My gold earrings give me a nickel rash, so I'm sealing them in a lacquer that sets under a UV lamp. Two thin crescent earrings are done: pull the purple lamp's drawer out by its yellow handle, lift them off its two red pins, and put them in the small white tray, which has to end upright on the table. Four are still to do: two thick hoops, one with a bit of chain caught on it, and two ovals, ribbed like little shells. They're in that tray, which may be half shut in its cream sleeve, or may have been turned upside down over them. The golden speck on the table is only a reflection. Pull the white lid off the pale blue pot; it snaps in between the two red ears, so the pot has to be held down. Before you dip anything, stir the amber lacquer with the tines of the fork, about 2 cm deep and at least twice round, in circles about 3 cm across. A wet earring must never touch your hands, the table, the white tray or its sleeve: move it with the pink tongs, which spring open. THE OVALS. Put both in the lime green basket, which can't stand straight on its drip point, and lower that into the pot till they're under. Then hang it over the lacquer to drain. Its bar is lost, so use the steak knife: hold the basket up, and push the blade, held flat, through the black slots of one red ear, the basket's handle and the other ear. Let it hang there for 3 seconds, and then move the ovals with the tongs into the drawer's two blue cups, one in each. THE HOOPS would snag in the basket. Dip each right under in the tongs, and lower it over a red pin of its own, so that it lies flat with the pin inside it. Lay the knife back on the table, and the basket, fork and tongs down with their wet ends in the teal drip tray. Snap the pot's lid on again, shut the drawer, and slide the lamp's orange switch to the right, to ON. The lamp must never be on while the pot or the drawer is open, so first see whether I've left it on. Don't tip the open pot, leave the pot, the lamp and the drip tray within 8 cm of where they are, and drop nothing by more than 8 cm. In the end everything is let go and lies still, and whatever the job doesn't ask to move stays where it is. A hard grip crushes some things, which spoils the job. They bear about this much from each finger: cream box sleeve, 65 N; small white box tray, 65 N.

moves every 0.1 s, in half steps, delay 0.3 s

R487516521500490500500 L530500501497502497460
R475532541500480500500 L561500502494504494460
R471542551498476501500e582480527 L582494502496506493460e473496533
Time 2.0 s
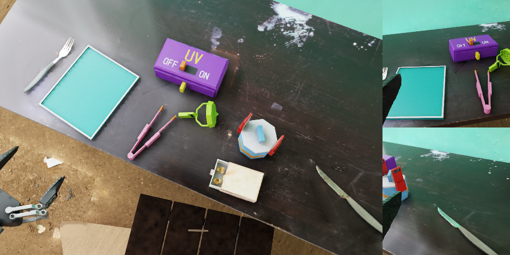C573 R589659240498527596600500502101e562667086 L435661285549528582586499449100e385670137

R471544551498476501500e583476531 L582494502496506493460e462488539
R471546551498476501500 L585502497494508495463
R473546550498476501500 L583500498494508494475
R474544552498476501500 L584494500494506494489e478504559
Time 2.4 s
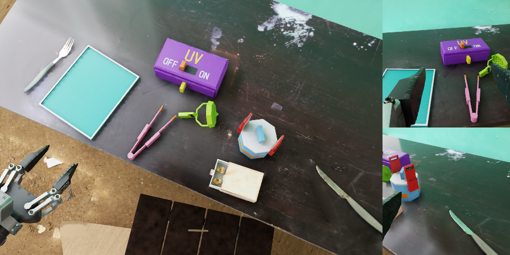C573 R584664247485527595599500516101e572666090 L445661286551528581585493448055e383671142

R474544552498478501500 L582494502493506496500e471500569
R474544552498478501500 L583498498493508498500
R473542550498476501500 L582496500493506498500
R476542551499476498500 L582496500491504499500e480498592
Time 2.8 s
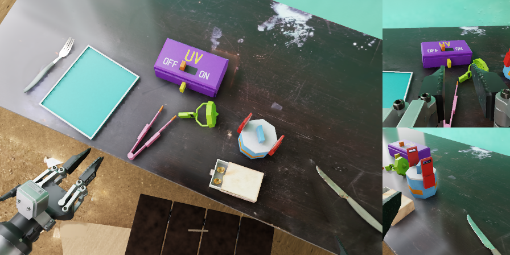C573 R578672257469527591595500532101e585664100 L460662286555531578584487446024e379672152

R476542553499478498500 L583494498491504499500e471486603
R474544552498478501500 L583496498492504500500
R474542552498476501500 L583496498490504503500
R476542553498476501500 L582496500490502503500e507486625
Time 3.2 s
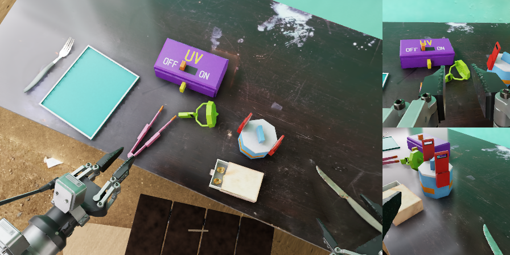C573 R571680267454527584588500548101e594665114 L475662287556535575582483446024e377673168

R475540556500478500500 L578496503489502505500e519484632
R475542556500478500500 L580498501488500508500
R475540554498478501500 L578494503490500507500
R475540556498478501500 L586496501487500506500e578496618
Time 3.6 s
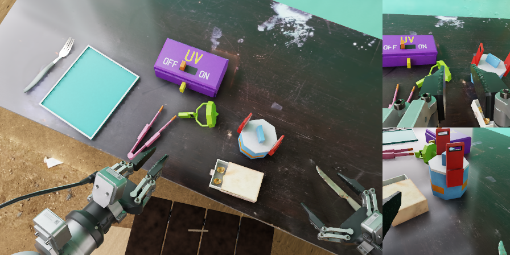C573 R565688277440528575578500563101e597668132 L490662287556542572583479448024e378672190

R475540556500478500500 L580500507486496508500e593492614
R475542556498478501500 L581498507486496510500
R490526535498488501500 L579506512485494511500
R500508515 L577512518481492512500e607472589
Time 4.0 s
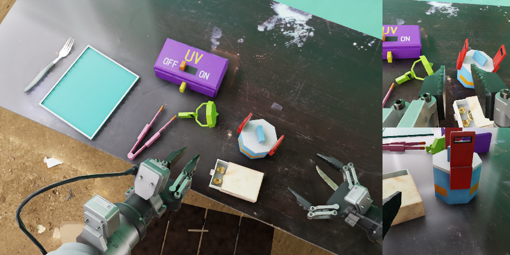C573 R559695287428528563566500575101e596670151 L504663288551552568585479452024e392672213

R504504501 L568516519483492512500e567430603
L559520530484490515500
Re510490499 L554532534481490518500
Re512490498 L537524539488490516500e532378584
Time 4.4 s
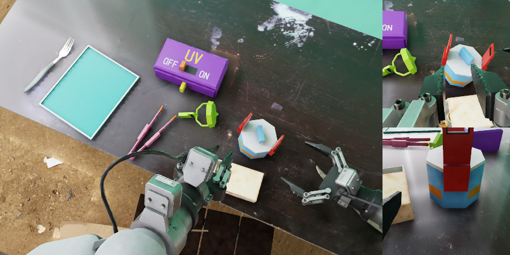C573 R556699293423528558560500580101e593670163 L519665290544565563589480459024e412668231

R502504499 L533528540488488516500e546400561
L537540539482488518500
L529532539486488515500
L524536539486488515500e558444524
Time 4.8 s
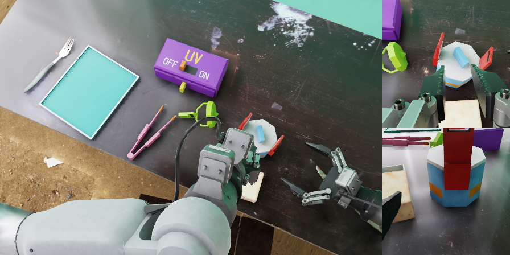C573 R556699292423529558560500580101e594669163 L529671295533576556593484468024e420646250

L522538537484488515500e561442521
L522532537486488515500
L510520526492492509500
L510518518494494506500e528460508
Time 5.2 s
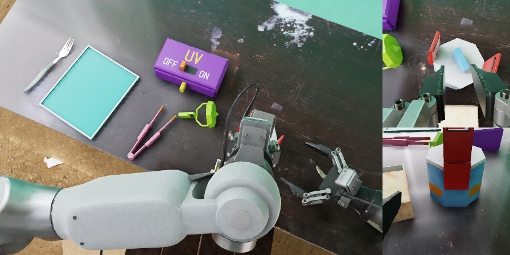C573 R556699292423528558560500580101e594669163 L535678301520585548597490476024e431635256

L511520515492494507500e528450510
Re510492499 L509514522494492508500
Re510490499 L507512517495494506500
L505512511495496504500e522464504
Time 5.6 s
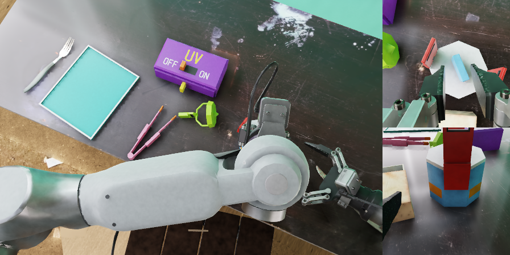C573 R556699292423528558560500580101e595668163 L538683305513590543598495482024e440628258

L507512508495496504500e521452506
L503506518498496507500
L506508513497496505500
L505510509
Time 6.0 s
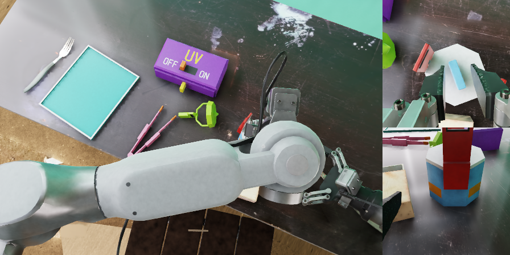C573 R557699292423529558560500580101e596668162 L540686307508592539599497486024e445623259

L501506504e511474501
Le507474502
L497498505
hold
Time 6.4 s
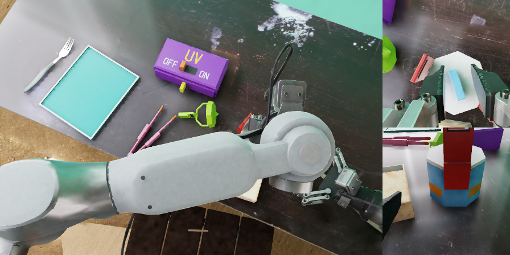C573 R556700292423528558560500580101e596667162 L541687309506593537599499488024e449619259

hold
hold
hold
R478508517
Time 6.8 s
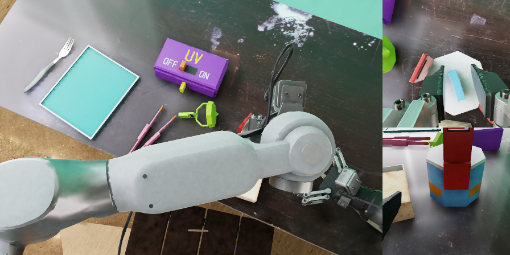C573 R556699292423528558560500580101e596668163 L541688309505592538599499488024e449616259

R454516535
R439518540
R446518535 Le504478501
R456518534 Le504476501
R454518533 L497496505
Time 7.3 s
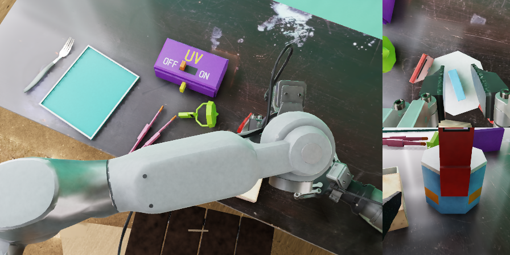C573 R551701297424528558560500580101e593669166 L541688309505592538599499488024e449616259

R452518534
R453516531
R470510519
R488504508500500500460
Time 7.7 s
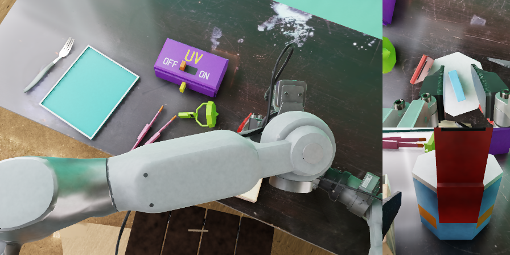C573 R542705304424528558560500580101e589671172 L541687310505592538599499488024e449613259

R501502502499500498460
R498502501499500498468
R498500499500500500483
R498500499500500500483
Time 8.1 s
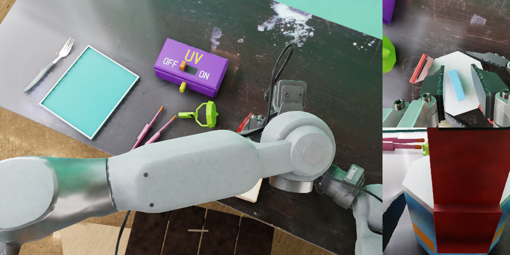C573 R538706307424528558560500580086e586671175 L541688310505592538599499488024e449613259

R498500501500500500483
R500500508500516500490 L500506500492500502500
R505500515500530500490 L500512500486500502500
R500500500500500500490 L500500500500500500500
R500500500500500500490 L500500500500500500500
R506502506 L502504493
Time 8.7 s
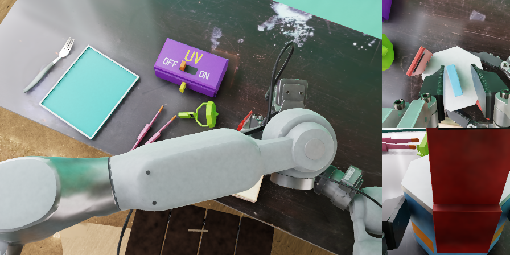C573 R538706308428529562565500576078e586672174 L541688309505594534599500487024e450613259

R504500505 L497502503
R504500501
R505500503
R505500503
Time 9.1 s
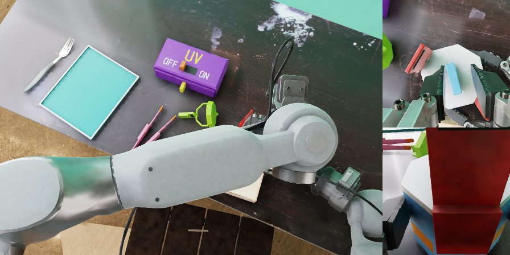C573 R538707309429529564567500575078e586673172 L542689309505594533599500487024e451613259

R502500501
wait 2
R506500505500508500490 L500504500498500501476
R507500508500514500490 L498506501496500501476
R505498509500516500490 L497508503494498502485
R505500509500516500490 L497506503494498502500
R507500508500516500490 L499506504494498500500
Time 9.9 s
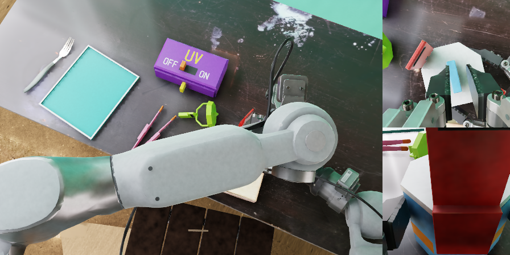C573 R538707309431529566569500572078e585674171 L541689309504595532599500487007e451613259

R507498508500518500490 L499506504
R506500506501512498490 L499514502
L502520499
L500520500
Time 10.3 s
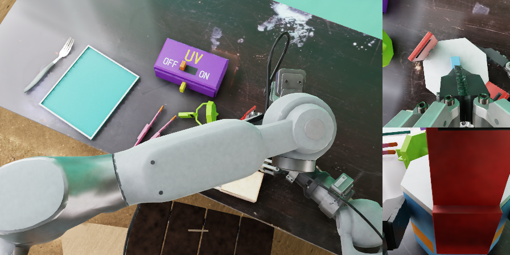C573 R539707311439529573577501564078e584676166 L541690309503596528599500488000e452614259

L499512502
L501512502
L500518500
L500524500
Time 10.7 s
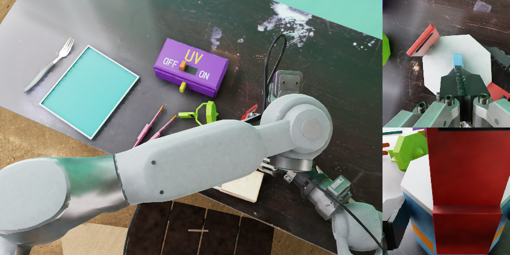C573 R539707312441529575579500561078e583677165 L541693309504596528599499488000e452615258

L498528499
L497528497
L494526495
L494526495
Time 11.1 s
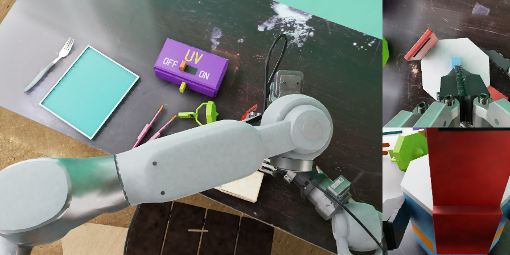C573 R539707311441529575579500561078e583677165 L541693310504596529599499488000e452615258

L494526495
L494526495
L494526495
L494526495
L494526495
L494526495
L494526495
L494526495
L494526495
L494526495
L494526495
L494526495
L494510495
L494494494
L496496495497500503531
L498498499499500502531
L499500502500500500525
L498502501500500500508
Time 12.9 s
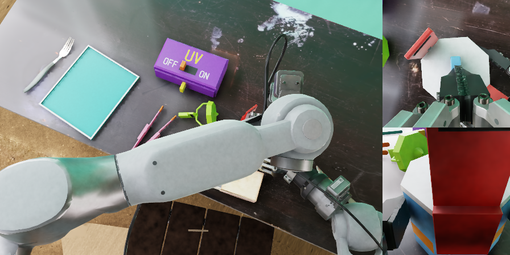C573 R539707311441529575579499562078e583677164 L541693309504596528599499488002e452615258

hold
R496502499
R496500499
hold
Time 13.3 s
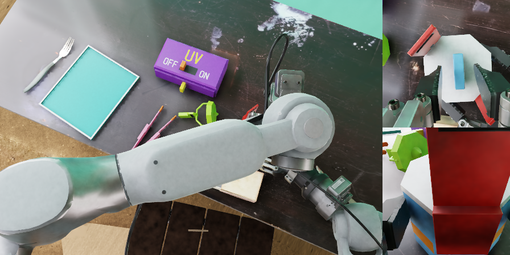C573 R540707312442529576579499561078e584677164 L541693309503596528599500488029e453615258

L500506500
L500512500
L500512500
L499512502
L501512502
L501516502
L500512500
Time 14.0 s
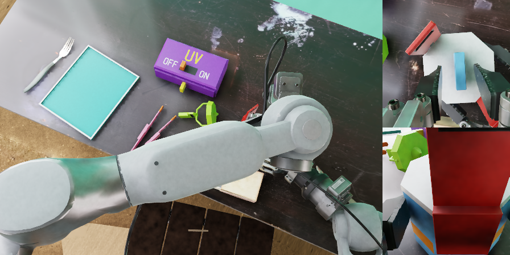C573 R540707312442529576579499561078e584677164 L541695309503596528599500488029e453616258

L500506500500500500470
L502500499500500500470
L502498501500500500479
L496498501501500502490
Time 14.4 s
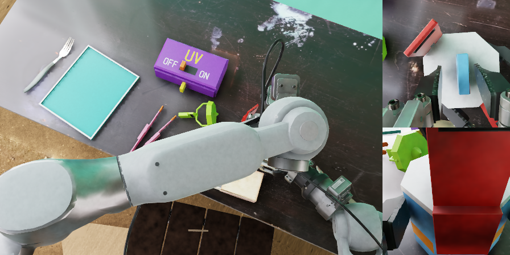C573 R540707312442529576579499561078e584677164 L541697309503596527599500488025e453617258

L496500501501500502490
L498500501501500502490
hold
hold
hold
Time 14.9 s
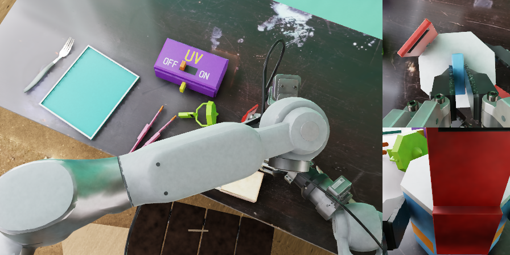C573 R539707312442529576579499561078e584677164 L541697309504596527599500488010e453617258

hold
L498492501
L498484501
L501478502
R506502500 L502474501
R506506500 L505472503
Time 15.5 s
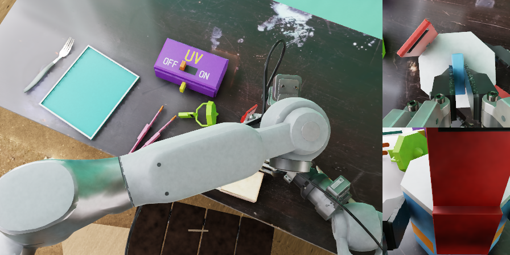C573 R539706312441529575579500562078e583677165 L541697309503596527599501488010e453617258

R508510500 L507468502
R510514499 L507474502
R512518498 L509480501
R511522497 L509484501
